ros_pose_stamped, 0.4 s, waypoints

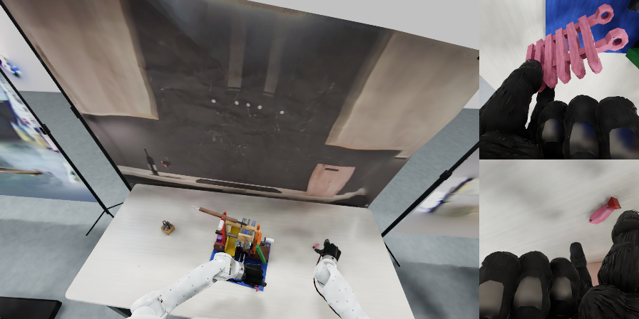R 499 -482 43, 55 35 -76, -53 85 1, 49, tips -15 -111 187, -16 -175 187, -4 -125 121, 9 -127 111, 20 -126 101. L 280 -121 86, -46 -19 -87, 44 -90 -3, 8, tips 9 130 181, 2 158 179, 1 125 124, 13 124 111, 23 124 101. Camera -57 -39 1274, 71 3 -71, 5 -100 1
right_pose: {position: {x: 0.4985, y: -0.4817, z: 0.0427}, orientation: {x: -0.259, y: 0.901, z: 0.101, w: 0.333}}
right_gripper: {position: 0.0486}
right_thumb: {thumb_x: -0.0152, thumb_y: -0.1111, thumb_z: 0.1874}
right_index: {index_x: -0.0162, index_y: -0.1752, index_z: 0.1866}
right_middle: {middle_x: -0.0038, middle_y: -0.1249, middle_z: 0.1206}
right_ring: {ring_x: 0.0088, ring_y: -0.1274, ring_z: 0.1105}
right_little: {little_x: 0.0199, little_y: -0.1256, little_z: 0.1006}
left_pose: {position: {x: 0.2804, y: -0.1207, z: 0.0862}, orientation: {x: 0.941, y: 0.220, z: -0.254, w: 0.044}}
left_gripper: {position: 0.0077}
left_thumb: {thumb_x: 0.0095, thumb_y: 0.1297, thumb_z: 0.1806}
left_index: {index_x: 0.0017, index_y: 0.1578, index_z: 0.1794}
left_middle: {middle_x: 0.0011, middle_y: 0.1245, middle_z: 0.1239}
left_ring: {ring_x: 0.0129, ring_y: 0.1244, ring_z: 0.1111}
left_little: {little_x: 0.0232, little_y: 0.1237, little_z: 0.1010}

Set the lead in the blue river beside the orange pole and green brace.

right_pose: {position: {x: 0.5021, y: -0.4852, z: 0.0375}, orientation: {x: -0.266, y: 0.900, z: 0.094, w: 0.333}}
right_gripper: {position: 0.0522}
right_thumb: {thumb_x: -0.0147, thumb_y: -0.1114, thumb_z: 0.1873}
right_index: {index_x: -0.0159, index_y: -0.1748, index_z: 0.1865}
right_little: {little_x: 0.0198, little_y: -0.1256, little_z: 0.1005}
left_pose: {position: {x: 0.2810, y: -0.1207, z: 0.0860}, orientation: {x: 0.941, y: 0.221, z: -0.254, w: 0.044}}
left_gripper: {position: 0.0000}
left_thumb: {thumb_x: 0.0091, thumb_y: 0.1303, thumb_z: 0.1805}
left_index: {index_x: 0.0017, index_y: 0.1579, index_z: 0.1794}
left_middle: {middle_x: 0.0012, middle_y: 0.1245, middle_z: 0.1240}
left_little: {little_x: 0.0233, little_y: 0.1237, little_z: 0.1012}
